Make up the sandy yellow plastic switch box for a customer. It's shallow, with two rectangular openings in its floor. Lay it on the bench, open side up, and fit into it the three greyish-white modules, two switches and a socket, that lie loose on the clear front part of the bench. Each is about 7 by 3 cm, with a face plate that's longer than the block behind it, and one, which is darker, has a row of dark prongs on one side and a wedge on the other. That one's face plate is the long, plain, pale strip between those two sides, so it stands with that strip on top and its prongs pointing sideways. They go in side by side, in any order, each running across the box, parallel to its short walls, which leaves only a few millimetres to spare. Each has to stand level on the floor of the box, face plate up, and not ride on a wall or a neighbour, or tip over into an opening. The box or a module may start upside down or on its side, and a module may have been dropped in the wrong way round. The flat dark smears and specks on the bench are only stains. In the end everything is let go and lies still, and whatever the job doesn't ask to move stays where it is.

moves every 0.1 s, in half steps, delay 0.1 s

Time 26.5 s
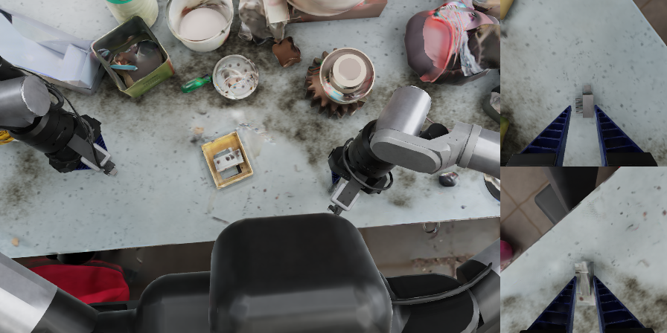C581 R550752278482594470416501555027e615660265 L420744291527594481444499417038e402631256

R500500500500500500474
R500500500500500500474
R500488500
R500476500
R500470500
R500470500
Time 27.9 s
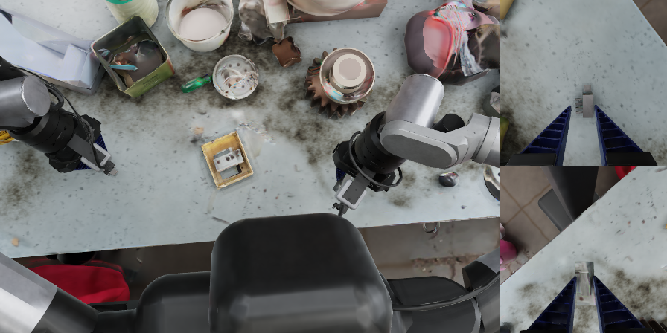C581 R550738278482594470416501555027e616651265 L420744291527594481444499417038e402631256

R500488500
R500496500
hold
hold
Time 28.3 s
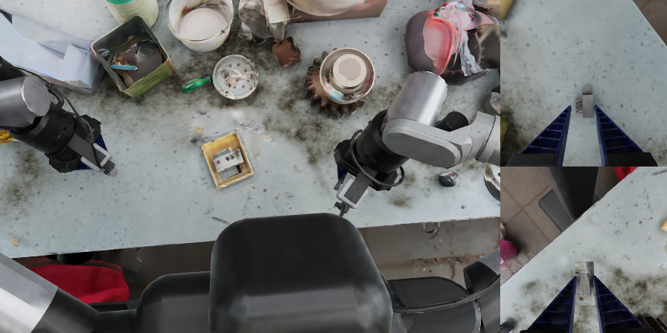C581 R550736278482594470416501555027e616650264 L420744291527594481444499417038e402631256

hold
R496500502500502500490e500500502
R484502507500506500490e493504510
R465506512500510502490e483510521
R445510518502514502490e474516532
R432510522502518500490e463518540
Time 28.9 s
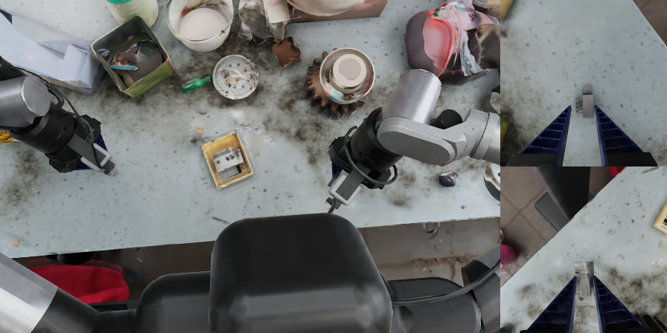C581 R546737280480594472420501560027e614651267 L420744291527594481444499417038e402631256

R420510523500520502490e453520547
R410512522500522502490e445518548
R404512520502522500490e437516550
R399510513502522500490e429514549
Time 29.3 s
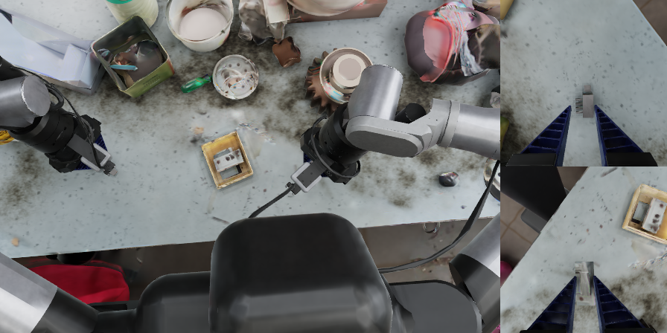C581 R529739285475594476432500573027e604654276 L420744291527594481444499417038e402631256

R397510509500524500490e425510545
R400510503500522500490e423508541
R404508500500520500490e423504535
R410508494500520500490e424500529
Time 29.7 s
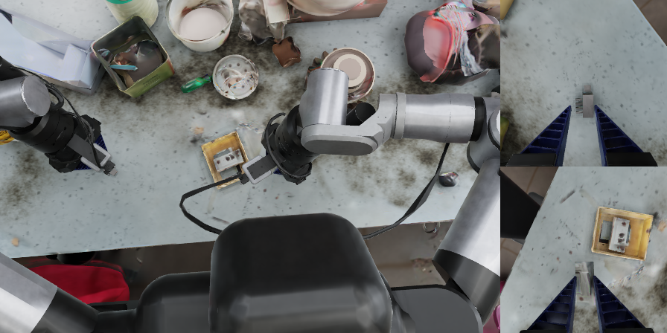C581 R509741287471594481446500584027e589656285 L420744291527594481444499417038e402631256

R420508491502518500490e430498523
R431508487502514500490e437500516
R443506488500510500490e447500512
R457504489500508500490e459498507
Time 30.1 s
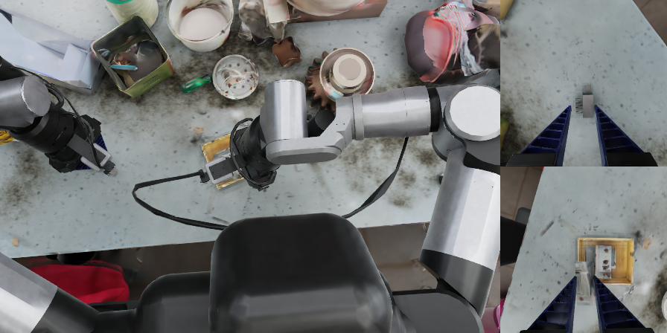C581 R494742285469594486458500591027e576656289 L420744291527594481444499417038e402631256

R474504492e476498504
R488504495e488500501
R496502498
R496502496
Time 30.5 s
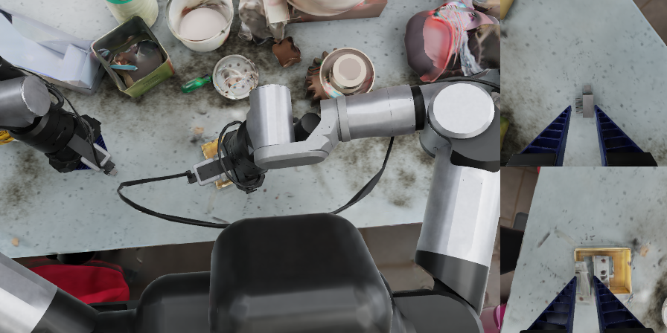C581 R490742285469594487461500592027e572656290 L420744291527594481444499417038e402631256

R496502496
R496502496
R496500496
hold
hold
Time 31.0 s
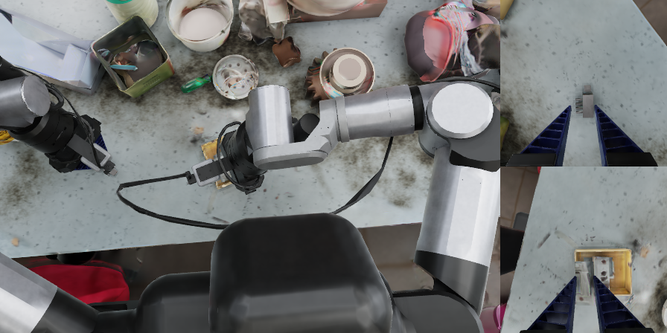C581 R489742284469594487461500592027e571656290 L420744291527594481444499417038e402631256

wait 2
R500506500
R500510502
R500514502
R500512502
R500510500
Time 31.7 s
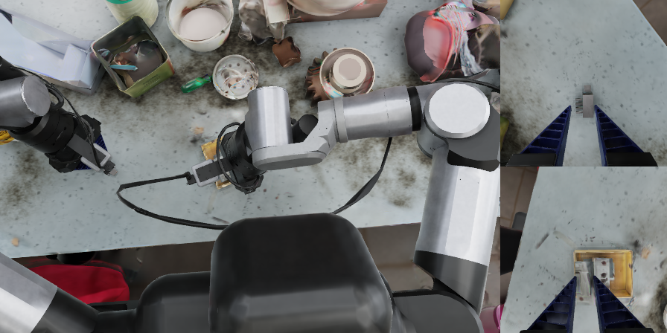C581 R489744285469594487461499592027e571657290 L420744291527594481444499417038e402631256

R500510500
R502510500
R502510500
R502508502
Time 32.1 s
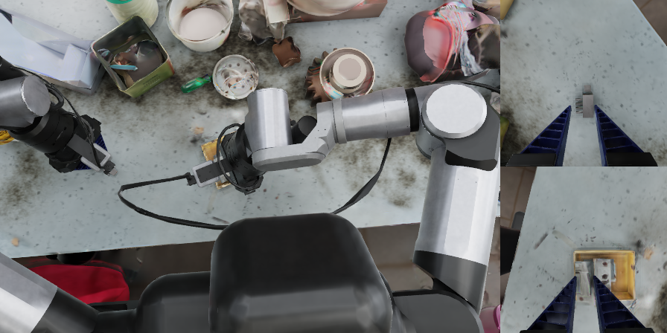C581 R489746284469594487461500592027e571658290 L420744291527594481444499417038e402631256

R500508500
R500508500
R500508500
R502508502
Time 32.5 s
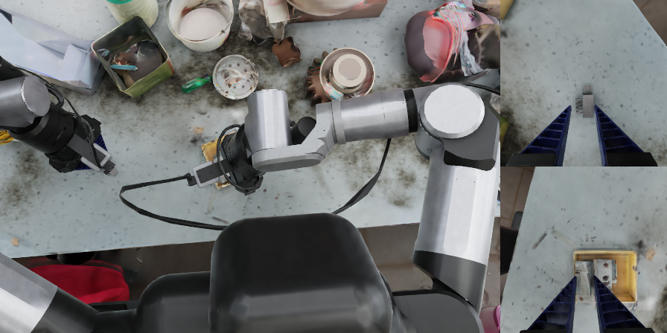C581 R489747284469594487460499592027e571658290 L420744291527594481444499417038e402631256

R502508500
R502508500
R500508500
R500510500
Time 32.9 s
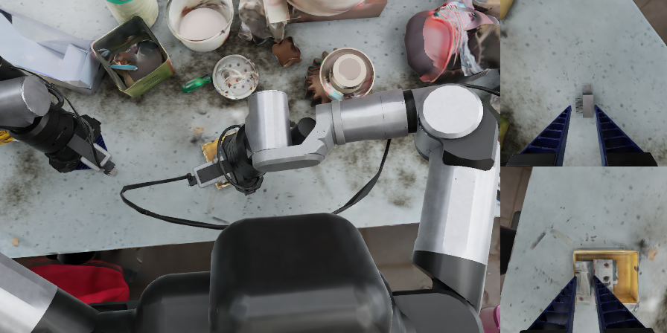C581 R489748284469594487461500592027e570659290 L420744291527594481444499417038e402631256

R500508500
R502504500
hold
hold
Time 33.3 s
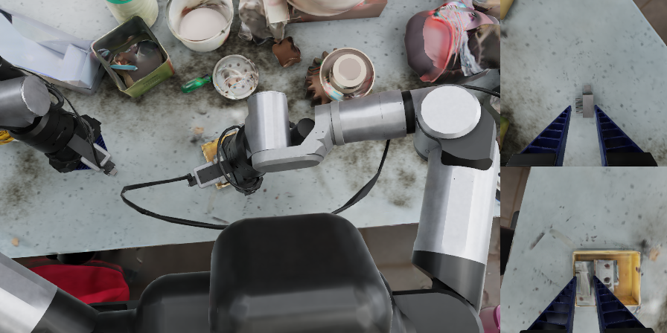C581 R489749284469594487461500592027e570660290 L420744291527594481444499417038e402631256

hold
R502502502500500500514
R502502502500500500507
R500500502500500500505
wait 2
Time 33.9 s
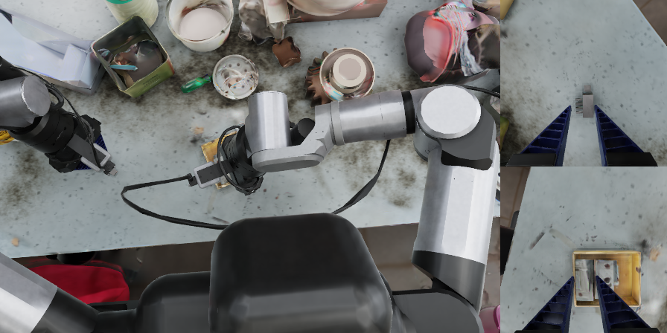C581 R489749284469594487460500592034e570660290 L420744291527594481444499417038e402631256

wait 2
R500488500
R500476500
R500468502
R504468504
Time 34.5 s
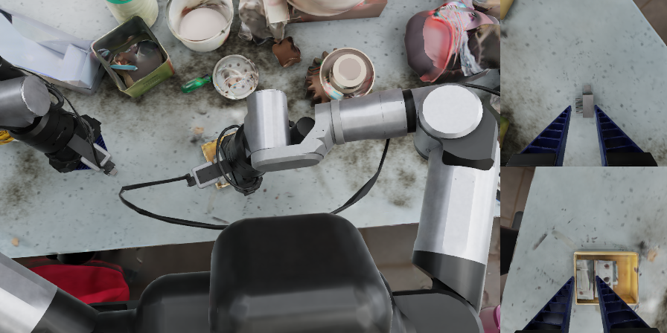C581 R489746284469594486460500592034e570658290 L420744291527594481444499417038e402631256

R504468502
R502468502
R502472504
R502484504
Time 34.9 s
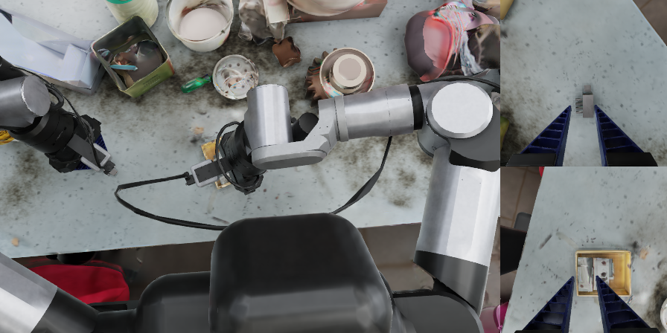C581 R489741284469594486460500592034e571655290 L420744291527594481444499417038e402631256

R502496502
R502498502
R502498502
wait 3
L500506500500502500507
L498512500498502500507
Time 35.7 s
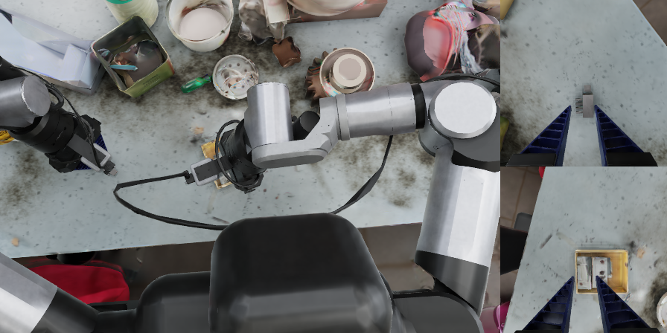C581 R489739284469594487460500592034e571654290 L420745291527594481444499417039e402632256

L500516500498500502505
L500510500
L500510500
L500512500e513498513
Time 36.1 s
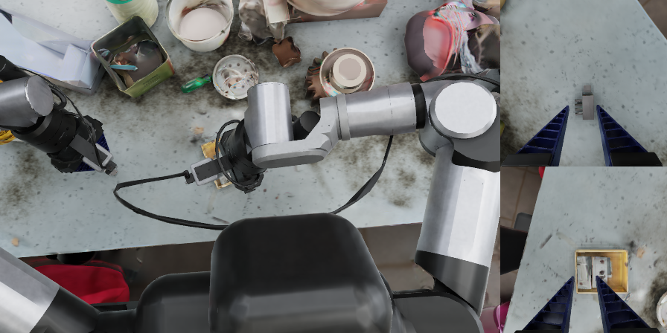C581 R489739284469594487460500592034e571654290 L420747291527594480444498417044e403633257

L502512500e515496515
L496508500
L498508500
L500508500
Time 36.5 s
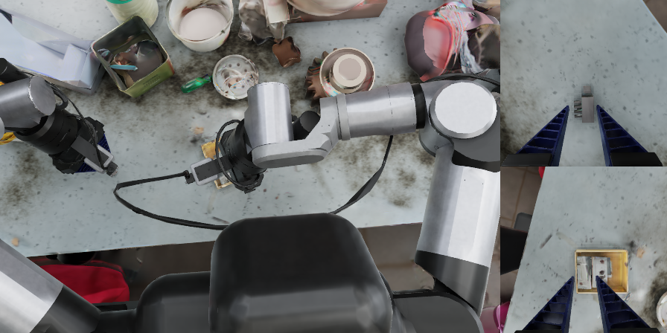C581 R489739284469594487460500592034e571654290 L420749291527594480444498417044e405633259

L500508500
L502508502
L502506502
L502506502e511498509
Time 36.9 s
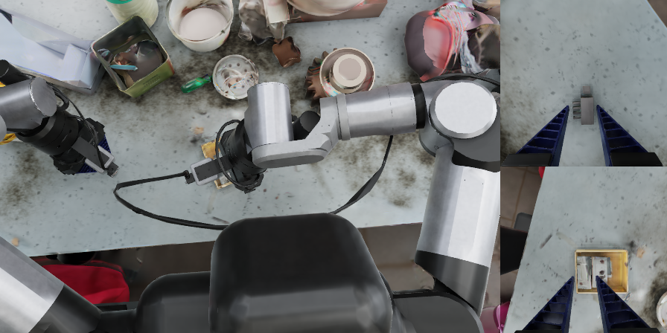C581 R489739284469594487460500592034e571654290 L420751291526594480444498417044e405634260

L502506502e511498511
L498506500
L498506500
L500508500
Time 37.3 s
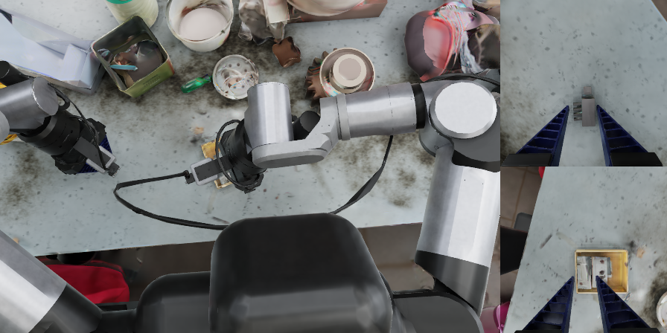C581 R489739284469594487460500592034e571654290 L420752291527594480444498417044e406634261

L500508502
L502506502
L502504502
hold
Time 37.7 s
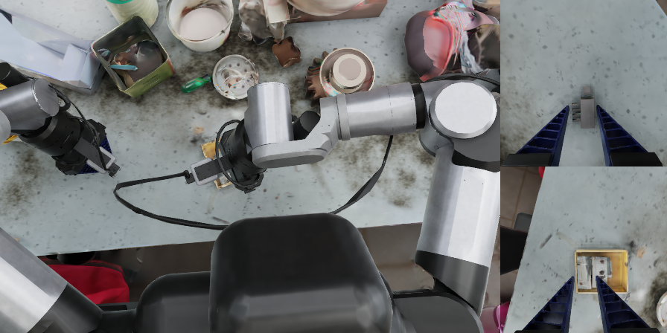C581 R489739284469594487460500592034e571654290 L420753291526594480444498417044e406635261

hold
hold
L502500500502502500460
L502500500500502500460
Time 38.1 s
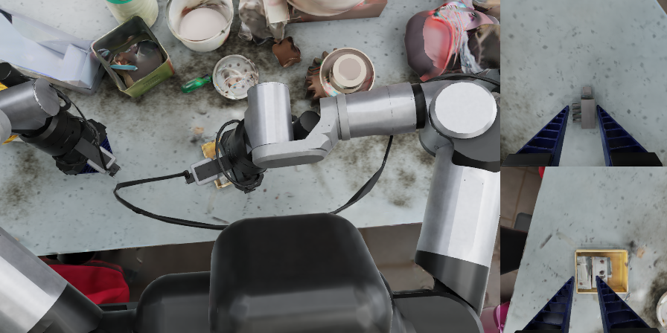C581 R489739284469594487460500592034e571654290 L420753291526594480444498417038e406635261

L500500498500500500469
L500500500500500500470
L500500500500500500470
L498500500500500500470
L500488500
L500476500
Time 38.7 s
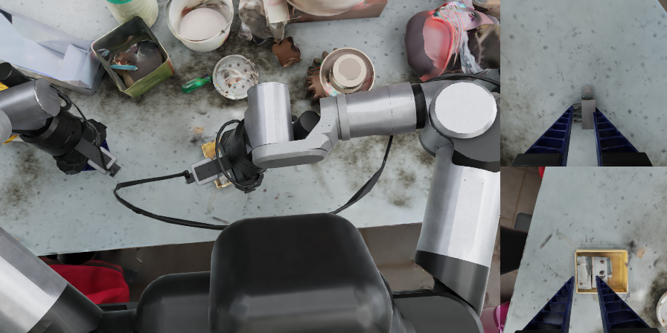C581 R489739284469594487460500592034e571654290 L420753291526594480444498417030e406635261

L500470500
L498474498
L500474500
L500472500
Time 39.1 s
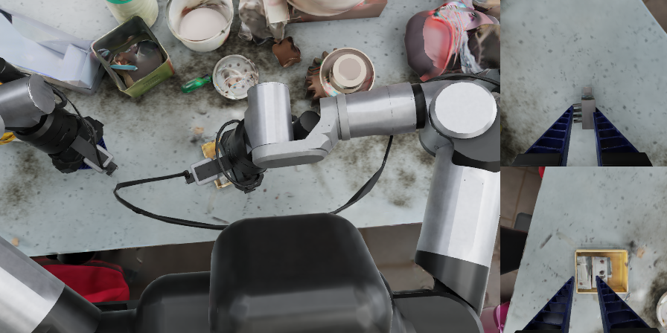C581 R489739284469594487460500592034e571654290 L420748291527594480444498417030e406631259

L500470500
L498474498
L498486500e508486501
L500496500e510492505
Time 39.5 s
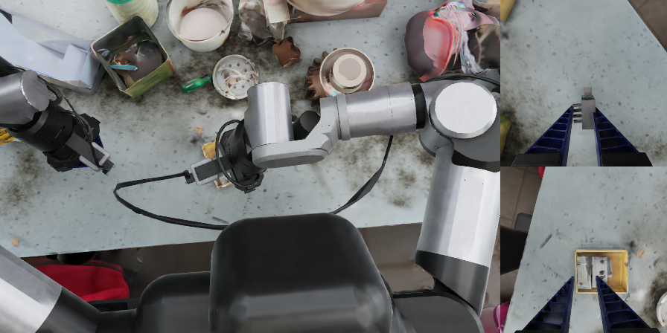C581 R489739284469594487460500592034e571654290 L420742291527594480444498417030e406628258

hold
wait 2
L498498500e498498498
L492492501502502498490e493496491
L486482503506504496490e485494481
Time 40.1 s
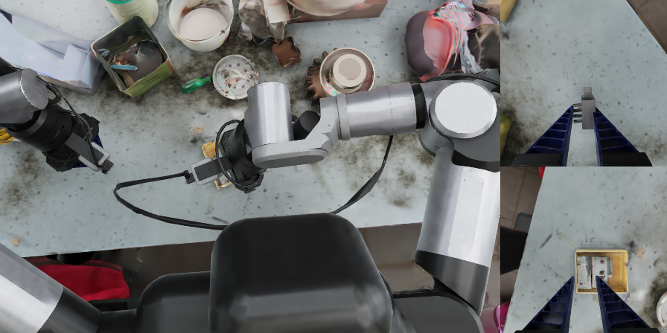C581 R489739284469594487460500592034e571654290 L420742291527594480443499418030e406627257

L478474505509504493490e478492470
L472468502511506491490e472492464
L466464502515508489490e469492454
L464460500517510487490e466494446
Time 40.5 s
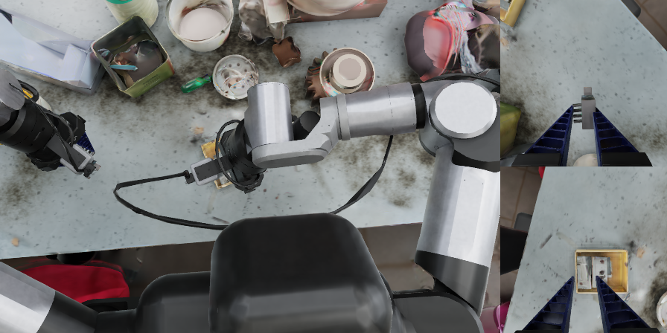C581 R489739284469594487460500592034e571654290 L415736291531594485440508421030e402626251

L462458493519510485490e462500437
L464458492523514484490e461504429
L467458486525516482490e459512423
L469460482527516482490e461520419
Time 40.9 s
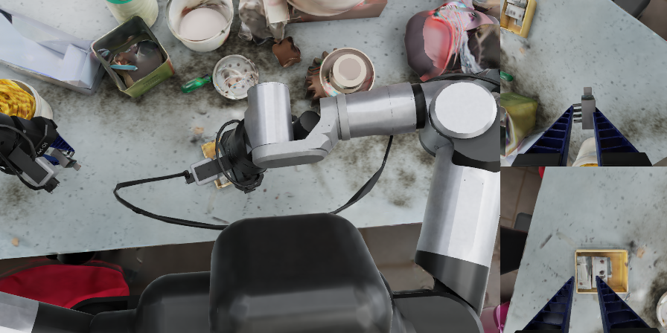C581 R489739284469594487460500592034e571654290 L408728290541591496434527430030e394626238

L475464478531516480490e463528417
L484470477536518476490e468540416
L492476473538520474490e472552416
L498480472540520475490e477560418
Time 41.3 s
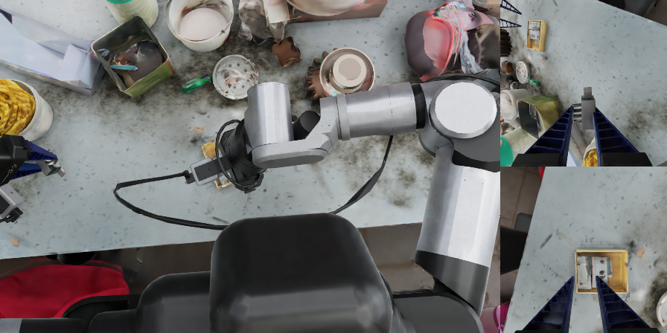C581 R489739284469594487460500592034e571654290 L404721285555583510431552449030e386633221

L508484470542520475490e481574419
L524490476548520475490e489584427
L530492478550520475490e498586434
L540494479552520473490e506594446
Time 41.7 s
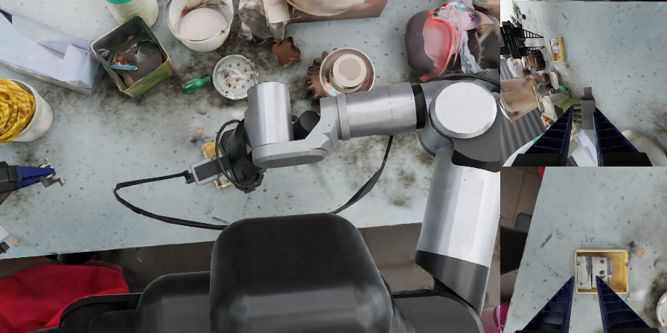C581 R489739284469594487460500592034e571654290 L406718279572565525437576481030e383648205

L545496485554518474490e513598457
L553498486554518476490e518600465
L559496490554516476490e526598476
L563494492554514476490e531594484
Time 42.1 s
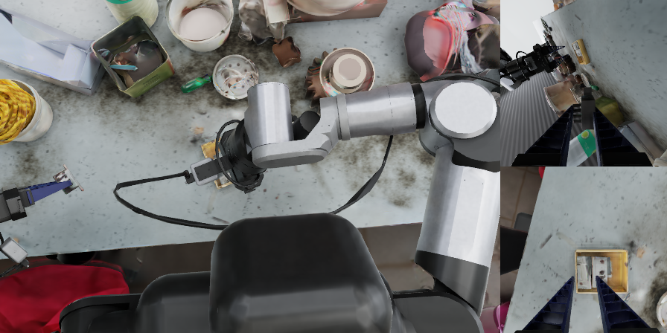C581 R489739284469594487460500592034e571654290 L416717275585539534452585522030e386668196

L563494494554512478490e537592490
L562492496551510479490e538586497
L562488498549508479490e540578503
L560486500545506481490e542570509
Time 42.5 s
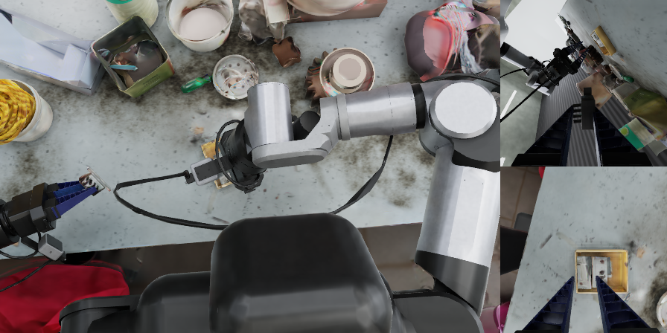C581 R489739284469594487460500592034e571654290 L429716274593511536468575558030e394686194

L556486500541504483490e539562511
L548486499537504484490e535550512
L542488499531504486490e531542514
L532490500525502488490e527532512
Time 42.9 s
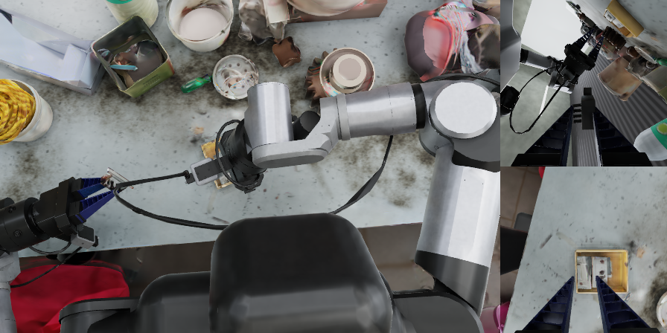C581 R489739284469594487460500592034e571654290 L440713274594489533479558579030e401698196

L524492500517500491490e520524507
L514496499508500495490e512512503
L506498498e506506500
hold
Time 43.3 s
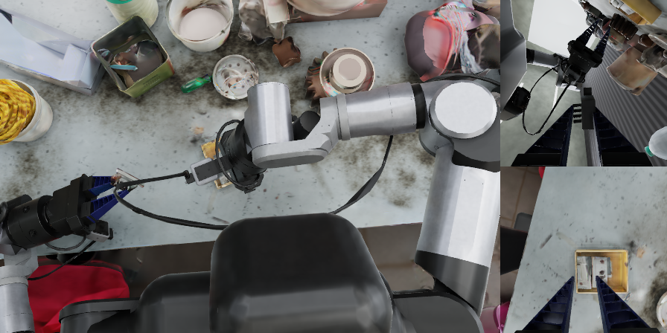C581 R489739284469594487460500592034e571654290 L445712274593481531482551584030e405702197

hold
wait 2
R478492493492504505500e494508502
R421466477473516518500e478530501
R352428460450528535500e456556501
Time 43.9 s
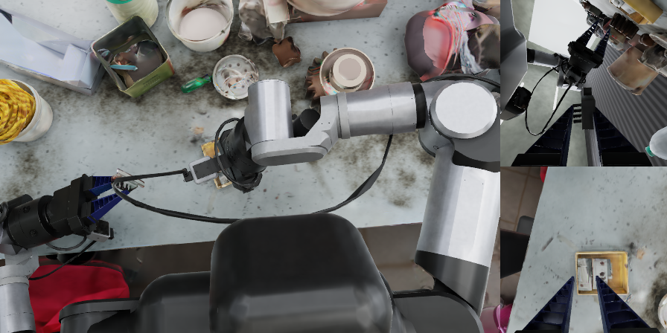C581 R485737283465592483464504593034e570656290 L445712274593481531482551584030e405703198

R315386456431536549500e444572494
R321358476424540553500e447576488
R358362499429536547500e455566485
R413404510452524531500e469544488
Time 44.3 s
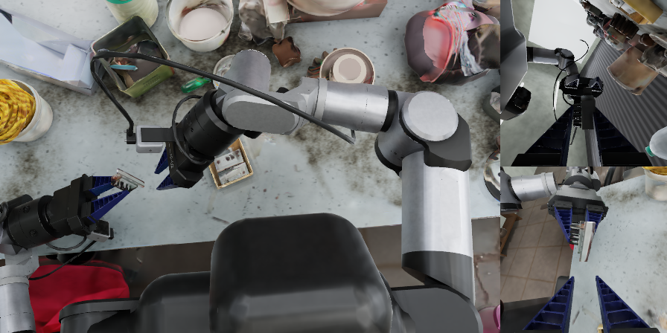C581 R452713276432560458480540589034e562668289 L445712274593481531482550584030e405703198

R465462508479510513500e486520493
R490492497494502504500
R496502496
R496502494
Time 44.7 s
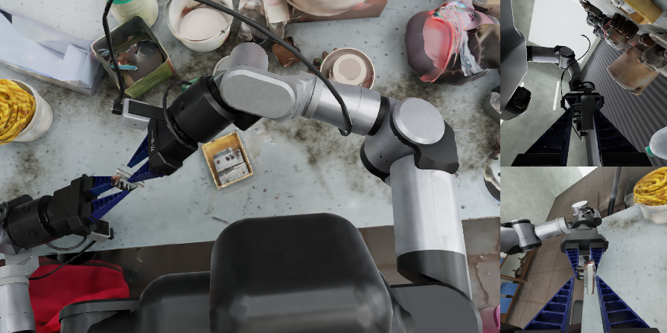C581 R445705278423546456482551584034e558672288 L445712274593481531482550584030e405703198

R496502494
R496502494
R498502496
hold
hold
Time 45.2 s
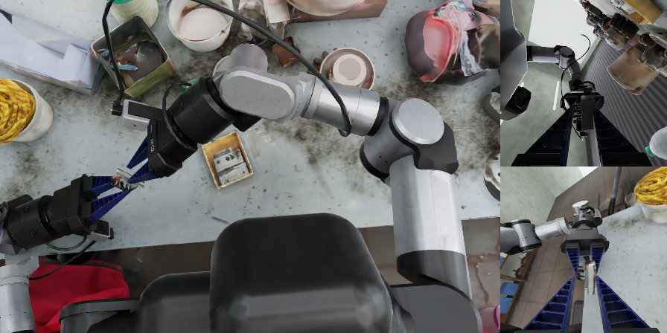C581 R444705278423546455482551584034e558673288 L445712274593481531482550584030e405703198

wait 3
R496502498500500500513
R492504497500500500513
R492506497498500500508
R492504499
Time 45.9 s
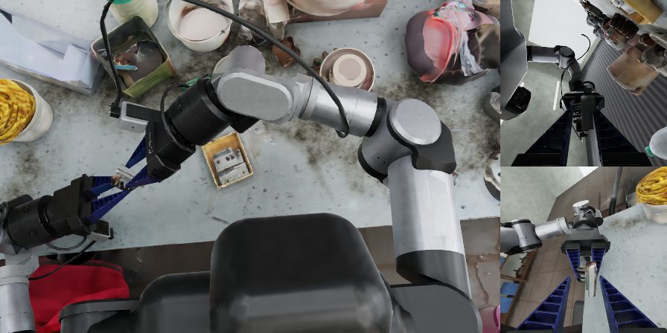C581 R444705277423546455482551584046e557673288 L445712274593481531482550584030e405703198

R494504498
R494504498
R494502500
R494502500
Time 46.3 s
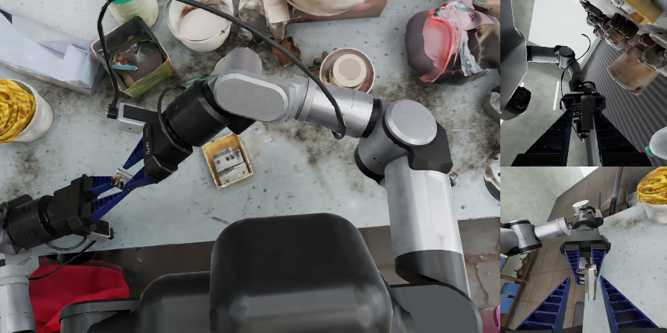C581 R442706276423546455482552583046e556674287 L445712274593481531482550584030e405703198

R496502498
R496502498
R494502498
R494502498
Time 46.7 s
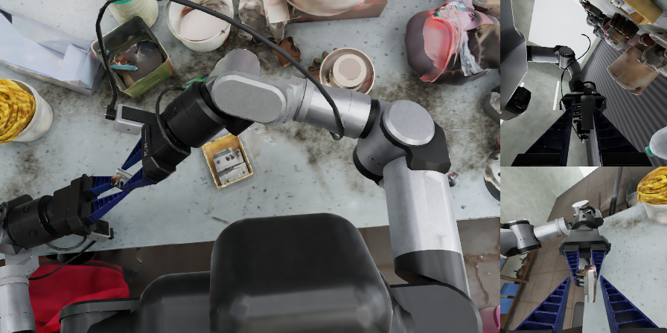C581 R441707276423546455482552583046e556674287 L445712274593481531482550584030e405703198

R494504498
R494502498
R494502498
R496502500
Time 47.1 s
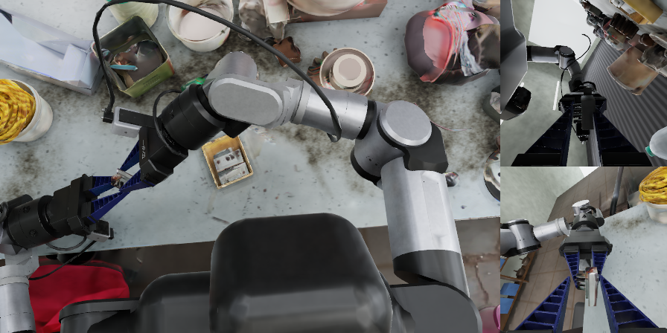C581 R440707275423546455482552583046e555674287 L445712274593481531482550584030e405703198

hold
hold
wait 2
R500500502500500502460
R500500502500500502460
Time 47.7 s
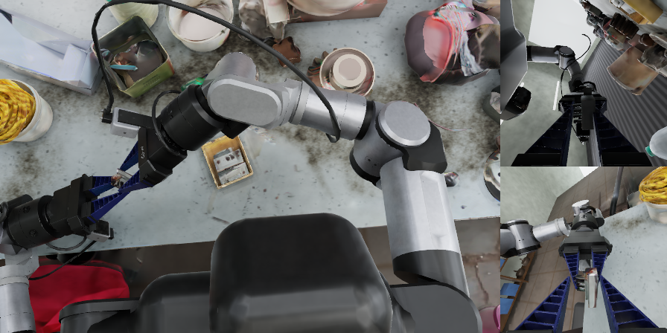C581 R440708275423546455481552584033e554674287 L445712274593481531482550584030e405703198

R500498500498500500468
R500498500498500500474
R500498500500500500474
R500498500500500502474
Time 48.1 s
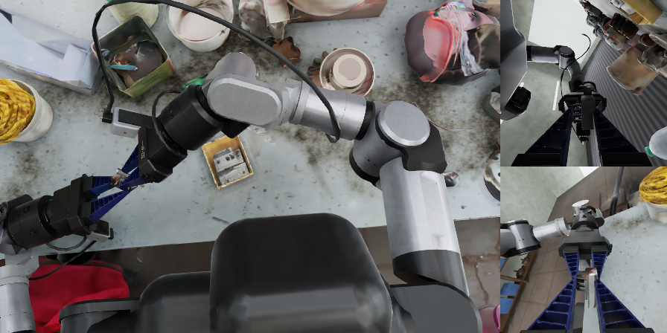C581 R440708275423545455481552583027e554674287 L445712274593481531482551584030e405703198

hold
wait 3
L500500500500500500515
L500500500500500500515
L500500500500500500513
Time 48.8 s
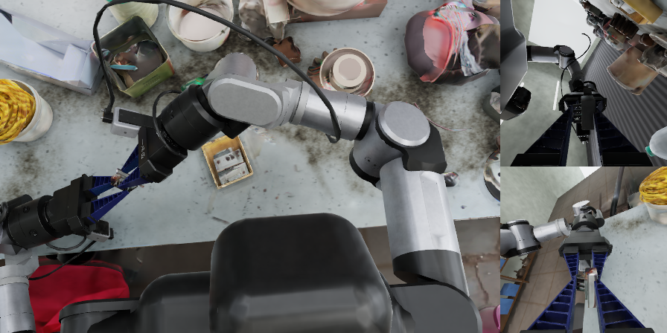C581 R440707275423544454481552583027e554675287 L444712274593481531482550584042e405703198

R502504502
hold
hold
hold
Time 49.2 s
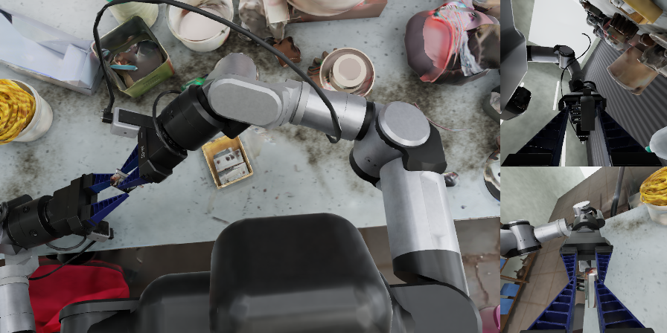C581 R440707275423544454481552583027e554675287 L444712274593481531482550584044e405703198

R506500502 L496502498
R510500505 L492502497
R512498505 L488502497
R510496503 L488502499
R508496503 L490502499e484484503
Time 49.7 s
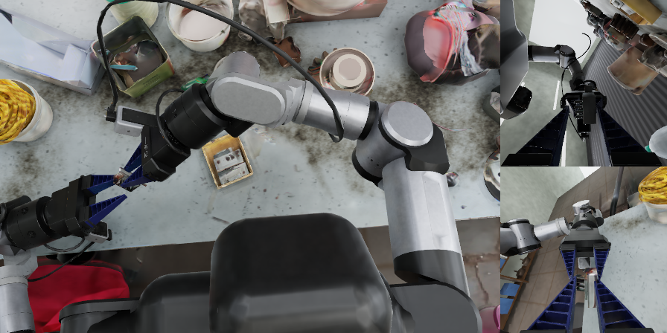C581 R442707276423545454481552583027e556675287 L443712273593481531482551585044e404702198

R508498503 L490500499e480480501
R508498503 L492506497
R508498503 L494504498
R506496502 L494502498
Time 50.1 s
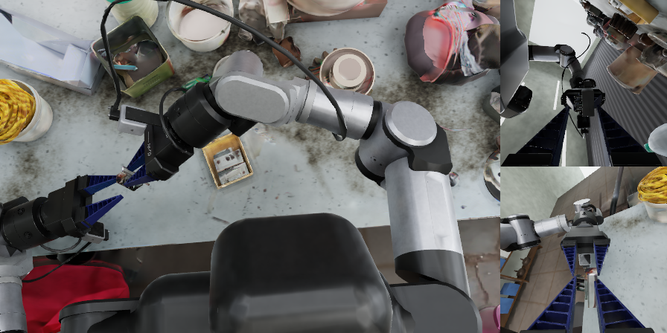C581 R443707276423545454481552583027e557675287 L442712273593481531482550585044e402700198

R506496502 L492502497
R508496503 L492502497
R508498503 L492502497e484484503
R508498503 L492502499e482482505
